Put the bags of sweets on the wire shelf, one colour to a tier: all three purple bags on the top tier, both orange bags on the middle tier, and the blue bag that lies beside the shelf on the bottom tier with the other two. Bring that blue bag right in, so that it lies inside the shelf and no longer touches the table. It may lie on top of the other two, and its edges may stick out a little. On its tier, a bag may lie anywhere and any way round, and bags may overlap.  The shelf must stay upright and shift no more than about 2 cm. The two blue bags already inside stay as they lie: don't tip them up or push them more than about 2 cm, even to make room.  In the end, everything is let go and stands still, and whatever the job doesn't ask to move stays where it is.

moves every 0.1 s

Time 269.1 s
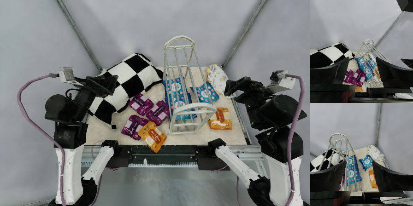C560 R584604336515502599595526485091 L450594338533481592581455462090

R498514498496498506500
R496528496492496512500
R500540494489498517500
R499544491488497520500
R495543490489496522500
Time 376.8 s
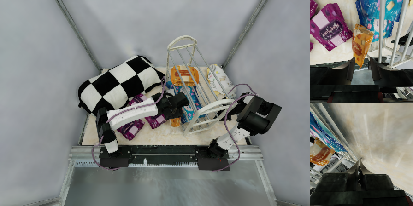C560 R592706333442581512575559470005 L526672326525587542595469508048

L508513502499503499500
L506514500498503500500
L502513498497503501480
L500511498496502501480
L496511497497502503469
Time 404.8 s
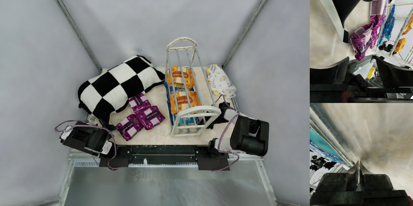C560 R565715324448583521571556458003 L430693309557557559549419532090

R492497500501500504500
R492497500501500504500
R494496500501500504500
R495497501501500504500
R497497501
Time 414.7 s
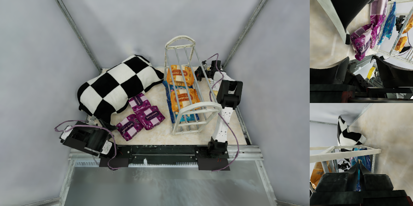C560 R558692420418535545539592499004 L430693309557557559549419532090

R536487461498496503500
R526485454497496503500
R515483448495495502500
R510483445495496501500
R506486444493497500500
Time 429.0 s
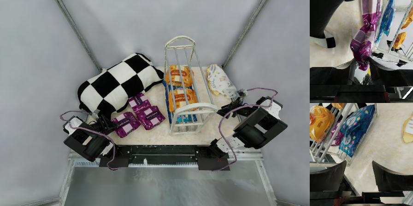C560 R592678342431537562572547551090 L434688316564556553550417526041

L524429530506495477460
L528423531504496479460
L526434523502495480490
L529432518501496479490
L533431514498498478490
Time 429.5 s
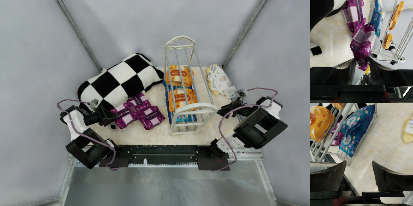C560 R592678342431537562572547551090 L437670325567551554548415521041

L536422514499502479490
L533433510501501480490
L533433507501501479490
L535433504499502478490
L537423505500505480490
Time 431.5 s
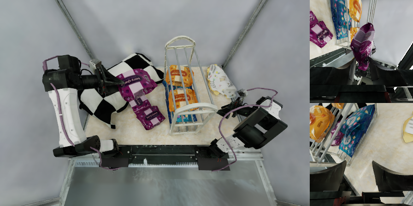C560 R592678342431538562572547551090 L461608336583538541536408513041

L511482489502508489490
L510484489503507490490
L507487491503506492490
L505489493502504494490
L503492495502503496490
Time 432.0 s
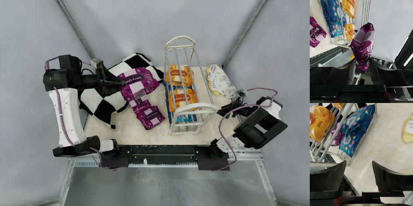C560 R592678342431538562572547551090 L464605334587532537530405511041

L502495497502502497490
L501497498
hold
hold
L499502501
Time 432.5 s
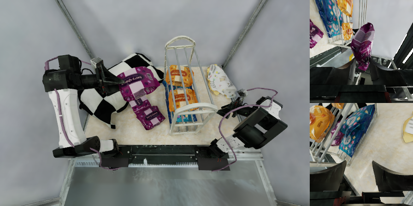C560 R592678342431538562572547551090 L464603333589529536527404509040

L499503502
L499503502
L499503501
L499503501
L499503501
L500503501
L500502501
hold
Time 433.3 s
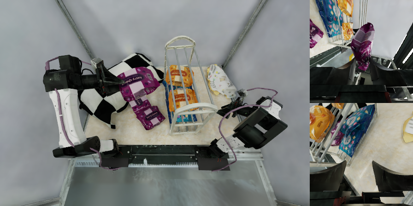C560 R592678342431538562572547551090 L464604333589529536527404509040

hold
hold
L511499507500503503490
L522497513501506504490
L535496517501509505490
L538494521501509506490
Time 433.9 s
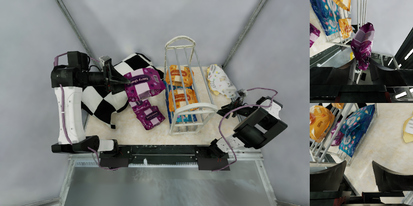C560 R592678342431538562572547551090 L472603333592530525530405506040

L539494523502506506490
L539494524503505505490
L540495522503504505490
L540494522503504505490
L541493522503504504490
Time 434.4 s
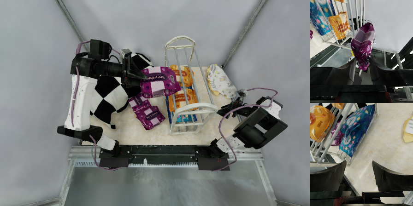C560 R592678342431538562572547551090 L489602337594534510534406501040

L540494522503504504490
L541496520503503504490
L541497519503503504490
L542500516504502503490
L542502515504502502490
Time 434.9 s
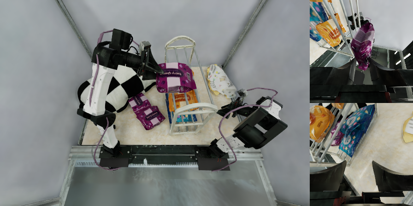C560 R592678342431538562572547551090 L506601342594535498535406494040

L542505511505501502490
L543503508507501501490
L538507503506499501490
L533508500506498501490
L521511497505496500490
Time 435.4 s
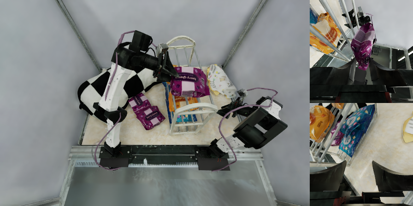C560 R592678342431538562572547551090 L522607341592537489537407491040

L512511497506494499490
L503496497510493496490
L500480497514494492490
L500485499512494494490
L501493501509494496490
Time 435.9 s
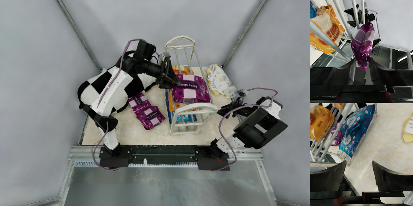C560 R592678342431538562572547551090 L523614337592539489538408493040

L502493504509494497490
L501491505509494497490
L500492505508494498490
L499495505507494498490
L499498505506494499490
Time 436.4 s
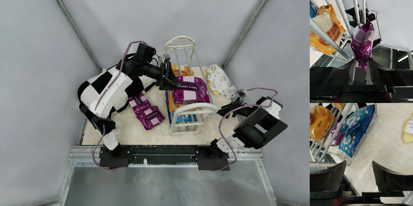C560 R593678342431538562572547551090 L524615336592538489537407492040

L499499505506495500490
L500499505505495501527
L500499506505495501527
L500499506505495501525
L500499506505494501500
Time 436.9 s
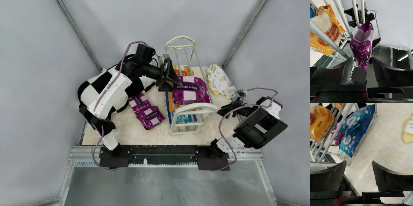C560 R593678342431538562572547551090 L523614336593536490535407491065

L500500506504494502500
L500501507504494502500
L500502508503494502500
L500504508503494502500
L500505507502495502500
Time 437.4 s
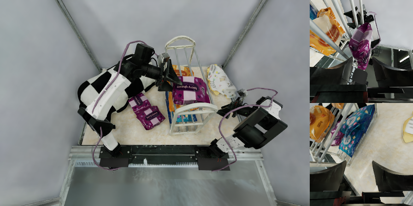C560 R593678342431538562572547551090 L523614336593536493535407489065

L501504506501497502500
L501502504
L501501502
hold
hold
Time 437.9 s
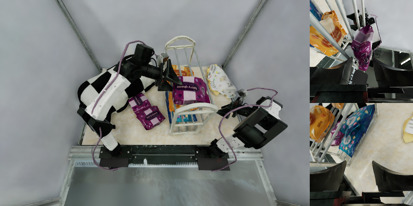C560 R593678342431538562572547551090 L523615337593538496537408489065

hold
L487499498499502501500
L474500496499504501500
L462500497498504501500
L453498499498503501500
L451496498501501500500
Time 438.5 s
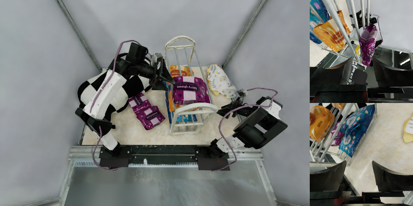C560 R593678342431538562572547551090 L516616339592540496539408491065

L452493494503500499500
L455501487502498499525
L458512483499496500525
L463527482496495502518
L468532485496493503500
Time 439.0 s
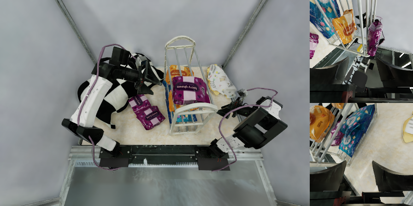C560 R593678342431538562572547551090 L498619337591542503542410495090

L472534489498492503500
L473536490499491503500
L474537492500490503500
L475538493500489503500
L476539493500488503500
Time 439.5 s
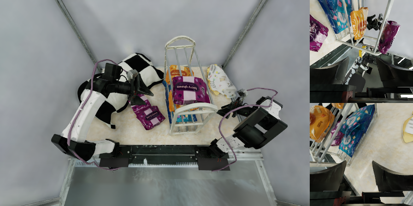C560 R593678342431538562572547551090 L488633331588546512546411503090

L477540493499488504500
L478540493498487504500
L478541494498487503500
L479543494497486503500
L479543493497486503500
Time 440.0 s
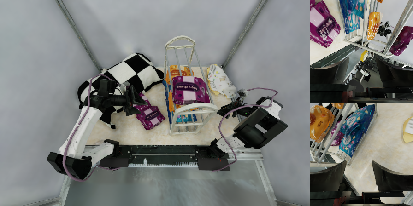C560 R593678342431538562572547551090 L480647326583551524549414512090

L480543493497486503500
L480543493498487503500
L480545494497486503500
L481546494497486503500
L482547494497486503500
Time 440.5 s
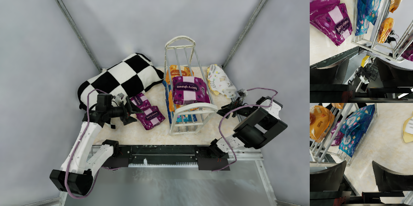C560 R593678342431538562572547551090 L473663322576554536550416522090

L483547494497486502500
L484546496497486502500
L484547498497486502500
L488545502499487502500
L490540505500488501500
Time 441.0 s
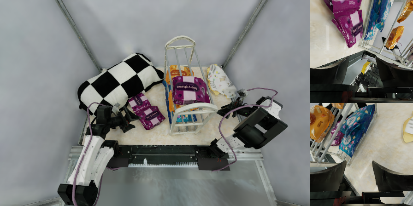C560 R593678342431538562572547551090 L467678319568556547548417529090

L493533507500490501500
L498526507500493500500
L501522506499496500500
L503521503498498500500
L503519501
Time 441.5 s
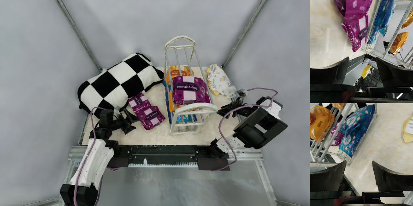C560 R593678342431538562572547551090 L467685320565556551546417531090

L503518501497499500500
L502518500496499500500
L502519499496499500500
L502520499496500500500
L502518498496500500500
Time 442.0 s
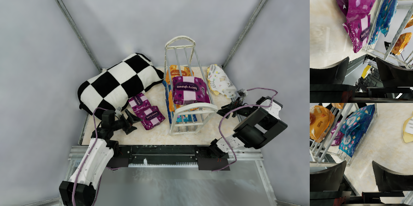C560 R593678342431538562572547551090 L468689321565556550546417532090

L501514499496499500500
L500511499497499500500
L500511499
L499511498497499501500
L499511498497499501500
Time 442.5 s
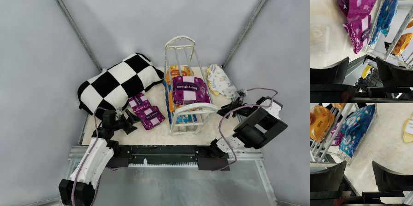C560 R593678342431538562572547551090 L469689321565556550546417532090

L499510497497500501500
L500507498
L500503499
hold
hold
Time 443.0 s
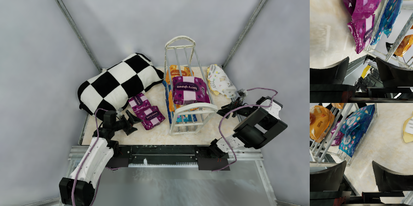C560 R593678342431538562572547551090 L468692320565558549547419535090

hold
L505500514503492498500
L509501528506484496500
L517502530507484495500
L520499532509486494500
L516498530507490495500
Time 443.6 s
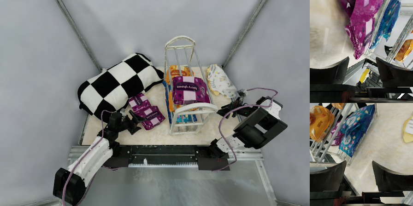C560 R593678342431538562572547551090 L473696324563556554543417536090

L512501527505492496500
L510500524504494497500
L510499521505496497500
L510499516504498498500
L509500513503498498500
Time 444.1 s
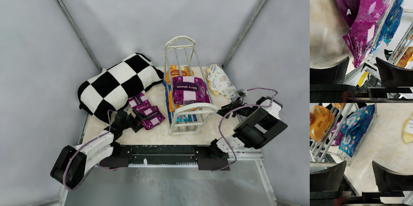C560 R593678342431538562572547551090 L478701329560558555541418540090

L506499510502498499500
L503496506503498499479
L500496503502499499479
L497496501502499499463
L496496499501499499477
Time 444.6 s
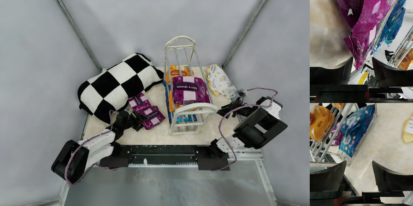C560 R593678342431538562572547551090 L479703330560558555541419541063

L495494499502499499460
L495491500504499498460
L496492502503499498460
L498492503503499498471
L500492504503500499473
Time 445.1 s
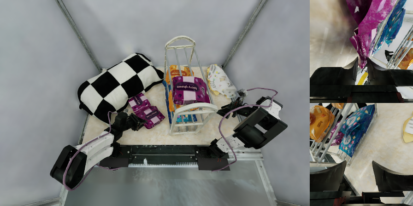C560 R593678342431538562572547551090 L477703328559558556541419541027

L500492504503500499474
L500492504503500499474
L501492504503500499490
L501492504503500499490
L501492505503500498490
L501492505503500498490
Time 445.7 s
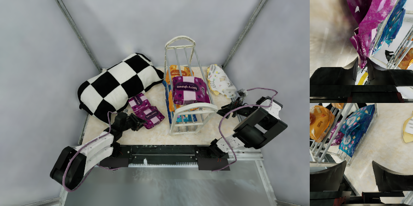C560 R593678342431538562572547551090 L477703328559558556541419541027

L502492505503500498490
L503492504503501498490
L503492504503501498490
L503493504503501499490
L503493504503501499490
L503493504503500499490
L499489497499502499490
L495486489496505500490
L489473490499504497490
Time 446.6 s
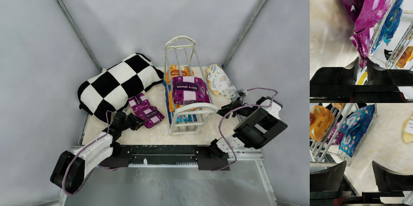C560 R593678342431538562572547551090 L476699328561556557540417539021

L484466492501503494477
L484462491503502491483
L489459488505503489493
L496449490507505487494
L500439492509507487494
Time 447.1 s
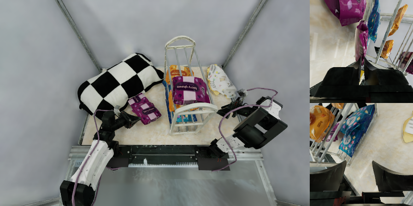C560 R593678342431538562572547551090 L469684329564543564530410530006

L501436498506508489494
L502438501503509492495
L503443505498511495495
L502447508495512497495
L501450512494512498495
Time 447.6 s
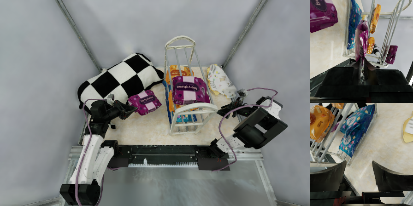C560 R593678342431538562572547551090 L467655334571530564524405519006

L500451513494513498495
L501452513493513498495
L501452512492514498495
L502451511492514497495
L501452511492514497495
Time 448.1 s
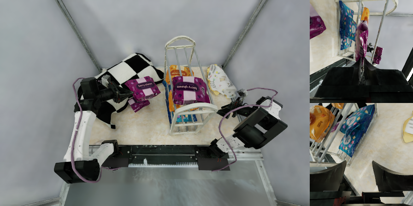C560 R593678342431538562572547551090 L465633347576532557528405517006

L501454511491514496495
L502455511490514495495
L502456510490514494495
L503458509489514493495
L503461508491512493495
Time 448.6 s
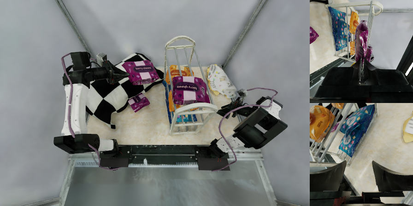C560 R593678342431538562572547551090 L463613359581532549530405513006

L503464508493511493495
L504479498492509493495
L505491490490508493495
L505502483488506493495
L506503483489506494495
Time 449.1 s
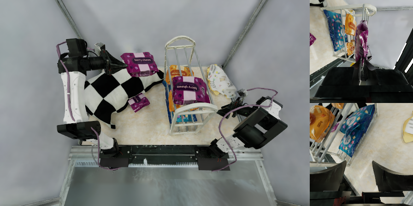C560 R593678342431538562572547551090 L463605364583531547530405511006

L505501486491506494495
L505501486491506494495
L505500488492505494495
L504499491494504495495
L503499494496502497495
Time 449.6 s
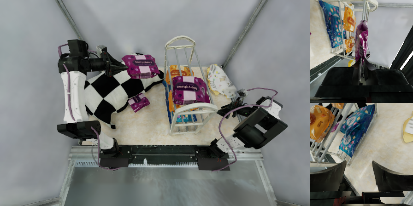C560 R593678342431538562572547551090 L464606361586531541527405515006

L502500496497501498495
L500500499
hold
hold
hold
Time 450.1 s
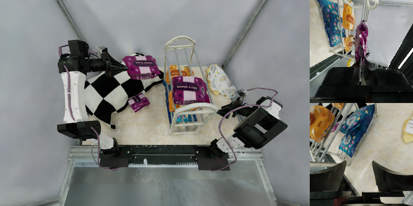C560 R593678342431538562572547551090 L464605360587530540526405516006

hold
L511494508500500498495
L521488514501501497495
L533484517502503496495
L541482518504504496495
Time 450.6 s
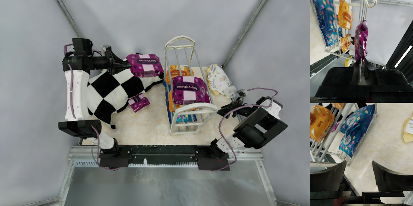C560 R593678342431538562572547551090 L470603362589528536522404519006

L542482519505503497495
L541482521505501497495
L540484523506499498495
L540486524506498498495
L541488524506497498495
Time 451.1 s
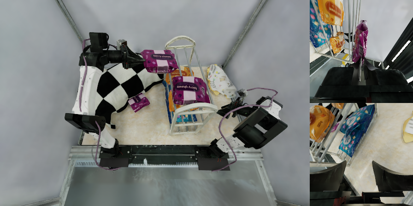C560 R593678342431538562572547551090 L485600365594523527519403518006

L542488525507497498495
L543487524508497498495
L543486524508496497495
L543487522509496497495
L543488520509495496495
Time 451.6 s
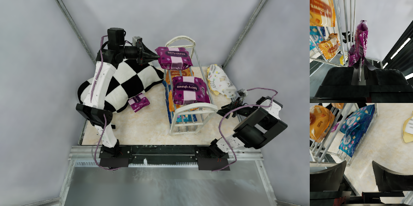C560 R593678342431538562572547551090 L502599370596520519517403519006

L543489515511495496495
L543490510512494495495
L538496501512493496495
L532502496511493496495
L520504499509491497495
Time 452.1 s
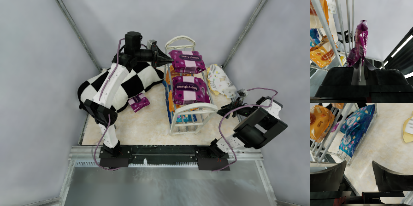C560 R593678342431538562572547551090 L520606368597520513517403519006

L509495494510490497495
L502482490514490495495
L499474486516491494495
L498478488514491495495
L501482492513492495495
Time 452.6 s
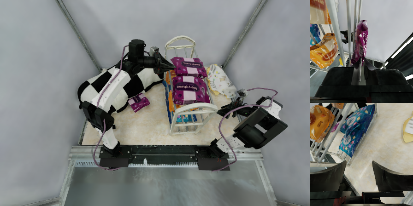C560 R593678342431538562572547551090 L522611364597520514517403520006

L501487497512492496495
L500488501511491496495
L499487503511491497495
L499490503510491497495
L499492503509491498495
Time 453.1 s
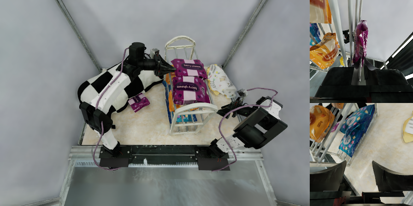C560 R593678342431538562572547551090 L522613362597518514516403518006

L499493503509492498495
L499492504508492499526
L499491504507492499526
L499492504507492499523
L500495505505492500500
